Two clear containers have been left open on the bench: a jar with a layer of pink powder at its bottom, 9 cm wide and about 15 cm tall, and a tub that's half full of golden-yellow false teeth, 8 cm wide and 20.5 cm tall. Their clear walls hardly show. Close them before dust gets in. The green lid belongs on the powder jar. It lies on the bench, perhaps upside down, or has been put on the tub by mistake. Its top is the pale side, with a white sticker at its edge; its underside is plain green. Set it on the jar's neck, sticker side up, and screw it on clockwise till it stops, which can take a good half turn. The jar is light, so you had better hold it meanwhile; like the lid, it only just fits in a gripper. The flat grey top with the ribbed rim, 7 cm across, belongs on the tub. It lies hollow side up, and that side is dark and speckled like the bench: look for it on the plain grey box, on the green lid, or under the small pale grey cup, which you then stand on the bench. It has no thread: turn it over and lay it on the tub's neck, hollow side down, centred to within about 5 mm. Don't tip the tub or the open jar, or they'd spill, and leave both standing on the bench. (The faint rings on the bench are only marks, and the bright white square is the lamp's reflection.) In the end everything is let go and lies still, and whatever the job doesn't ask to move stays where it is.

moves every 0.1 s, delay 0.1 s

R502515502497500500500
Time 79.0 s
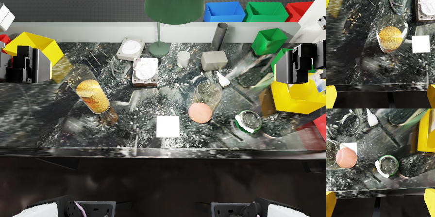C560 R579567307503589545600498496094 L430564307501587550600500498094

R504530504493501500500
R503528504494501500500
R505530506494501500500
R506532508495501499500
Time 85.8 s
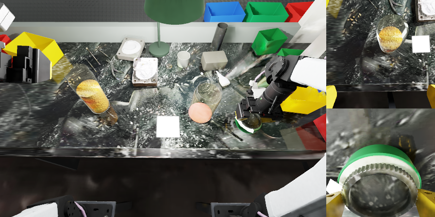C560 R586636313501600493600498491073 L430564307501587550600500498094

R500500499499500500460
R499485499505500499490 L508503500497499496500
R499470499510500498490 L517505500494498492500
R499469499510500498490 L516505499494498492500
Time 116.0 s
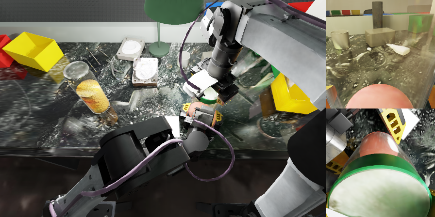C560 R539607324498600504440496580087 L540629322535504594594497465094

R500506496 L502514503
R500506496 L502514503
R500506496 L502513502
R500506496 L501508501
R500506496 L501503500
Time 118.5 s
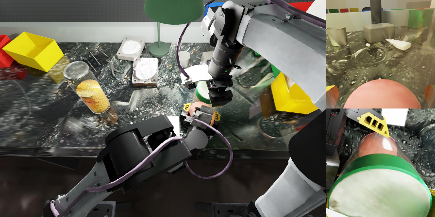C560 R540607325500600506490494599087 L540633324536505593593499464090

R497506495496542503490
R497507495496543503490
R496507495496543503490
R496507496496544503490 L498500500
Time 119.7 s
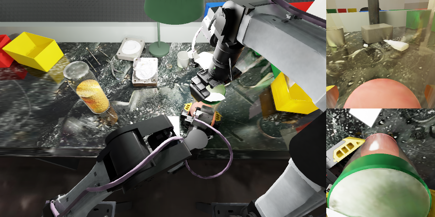C560 R541607325503600505583495555087 L541633324538505592592498462090

R495507497497509503490 L497501500
R495507497497507503490 L497501500
R495507497497506503490 L497500500
R496507496497505502490 L497500500
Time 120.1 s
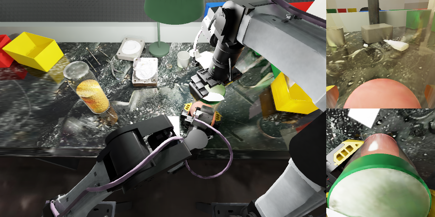C560 R541607326503600505587495550087 L541633324538505592592498462090

R496506496496504502490 L497500500
R496507496496503502490 L497501500
R496507496496503502490 L497501500
R496507497497502502490 L497500500
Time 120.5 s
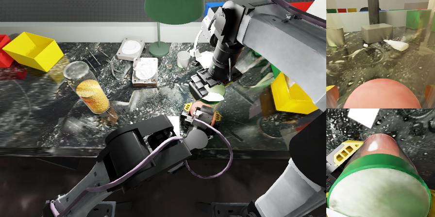C560 R541607326503600505588495548087 L541633324538505592592498462090

R496506497497502502490 L497501500
R496506497497502502490 L497501500
R496506497497510503490 L498501500
R496506497497518503490 L498500500
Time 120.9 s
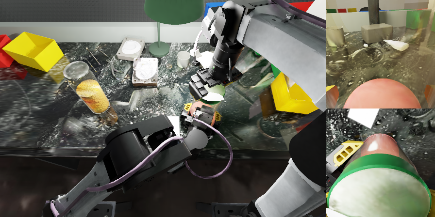C560 R541607326503600505588495547087 L541633324538505592592498462090

R496506497497525503490 L498501500
R496507497497530503490 L498501500
R496507497497524503490
R496506497497521503490
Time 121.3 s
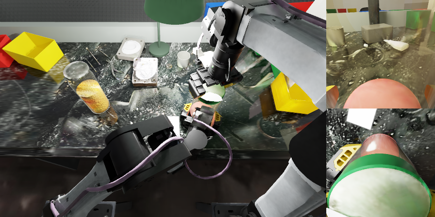C560 R541607325503600505593496536087 L541633324538505592592498462090

R497506497496519503490 L499500502
R497506497496518503490 L499500502
R496506497497517503490 L499500502
R496506497497517503490 L499500502
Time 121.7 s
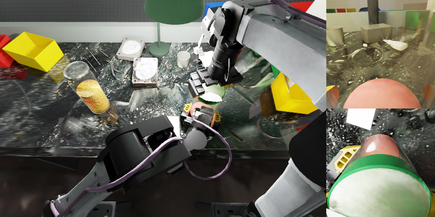C560 R541607325503600504594496533087 L541633324539505592592497461089

R496506497497516503490 L499500502
R497506497497516503490 L499500502
R496506497497515503490 L499500502
R496506497497515503490 L499500502
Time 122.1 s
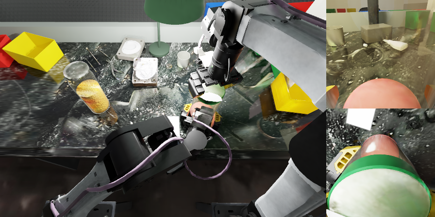C560 R541607325503600505595496532087 L541633324539505592592497461089

R497506497497515503490 L499500502
R497506497496515503490 L499500502
R497506496496515503490 L499500502
R497506496496515503490
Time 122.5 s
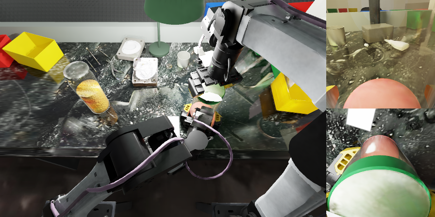C560 R541607326503600505595496531087 L541633324537505593593497463089

R497506496496522503490
R497506496496530503490
R497506495496530503490
R497506495496527503490
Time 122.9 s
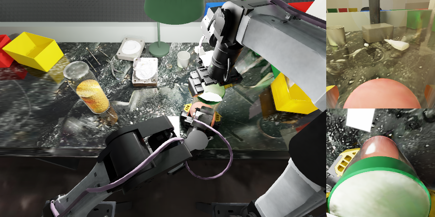C560 R541607326503600505596495527087 L541633324537505593593497463089

R497505494495524503490
R497505494495522503490
R497505494495521503490
R497505494495521503490
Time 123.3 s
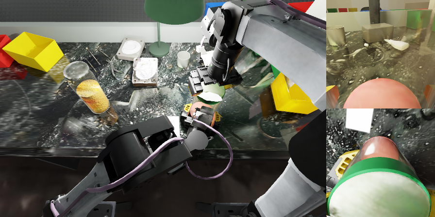C560 R541607326503600506597495523086 L541633324537505593593497463089

R497505494495521503490
R496505494495521504490
R496505494495521503490
R496505494495521503490
R497505494495521503490
R497505494495521503490
R497505494495521504490
R496505494495514503490
R496505494496506503490
R496505494496506503514
R497505494495507503509
R497505494495507503508
R500500497498503501500 L506500497500505500490
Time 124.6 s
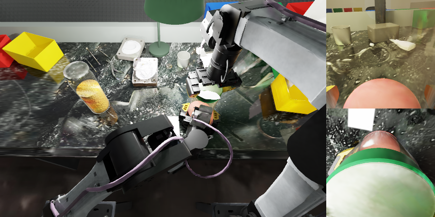C560 R540610325501600501598499519094 L538633326532505595595498468089

R503493500 L512499492500508499490
R504491501503500498500 L513499491500508499490
R504491501503499498500 L512499491500508499514
R504491501503499499500 L511499492500507499506
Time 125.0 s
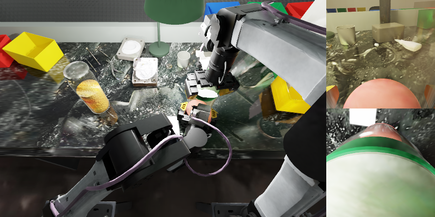C560 R539611324500600499599501516094 L537633326530506595595498470089

R503491501503499499500 L510499493500506499505
R502491502503499499500 L508496496501504498500
R501492502503499499500 L506494497501503498500
R501493502 L504494498501501498500
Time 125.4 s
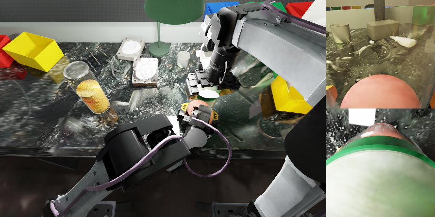C560 R540610324500600499599500516094 L539634325535507594594500465094

R500486503505499501500 L498493487
R500478503508499502500 L492491476
R499470503510499503500 L487489465501499497500
R499466502511499504500 L484485463502498496500
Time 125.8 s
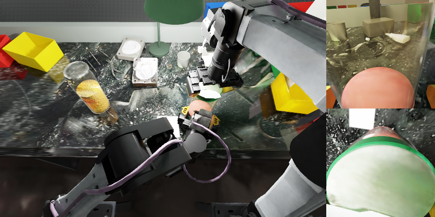C560 R540606324500600504599499517094 L539635319538509592592501462094

R500467496511499504500 L480474467503497493500
R501469489509500503500 L478463471504496491500
R502479484506500503500 L482460483504495490500
R503492483 L487463493504495489500
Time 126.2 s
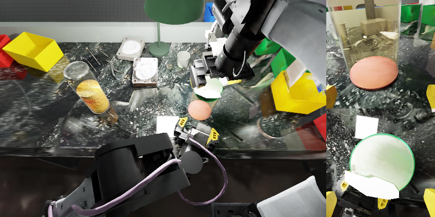C560 R541593323496598518599501517094 L535630306542508591591501458094

R502504485 L489474500503495492500
R500508489498500501500 L489483501501495495500
R500508491 L490486501501495496500
R500505492 L491485502501496495500
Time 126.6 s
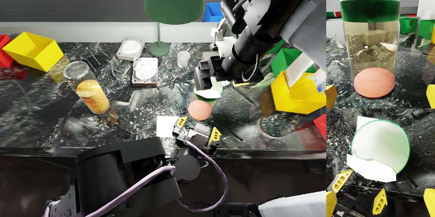C560 R542590318496598519599501517094 L533623304542503591591496459094

R499503494 L492487501501496496500
R499504493 L492488500500497496500
R499506495 L493489501500497496500
R498507497 L494492502500497497500
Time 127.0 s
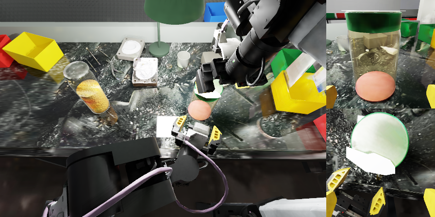C560 R543589315496598521599501517094 L533619304541501591591495459094

R498508499 L494496503500496498500
R498508499 L495498503500496498500
R498508499 L495499503500496498500
R498507500 L495498503500497498500
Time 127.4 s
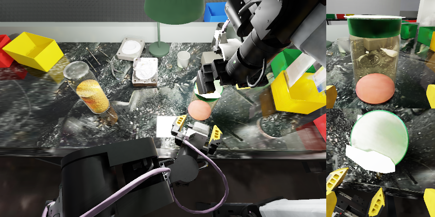C560 R543589315496598520599501517094 L532618303541501591591494459094

R498506501 L496498502500497498500
R498504502 L497498502
R498503502 L497499501
R498502502 L499499501
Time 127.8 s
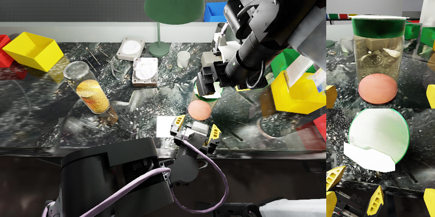C560 R543590314496598519599501517094 L531618304539500592592493461094

R498502503
R499502502
R499502501
hold
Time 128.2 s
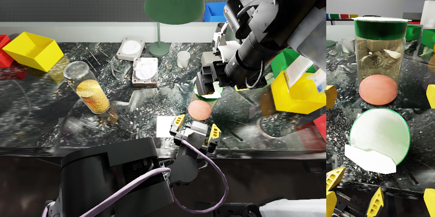C560 R543590315495598520599501517094 L531618304538500592592492462094

hold
hold
hold
hold
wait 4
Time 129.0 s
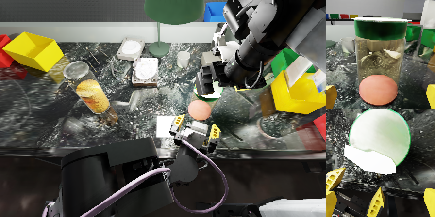C560 R543591315495598519599501517094 L531618304538500592592492462094

hold
hold
hold
hold
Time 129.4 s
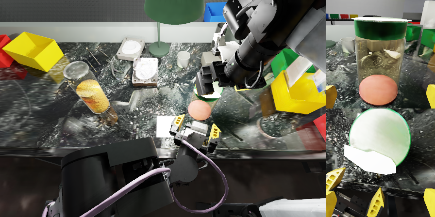C560 R543591315495598519599501517094 L531618304538500592592492462094

done
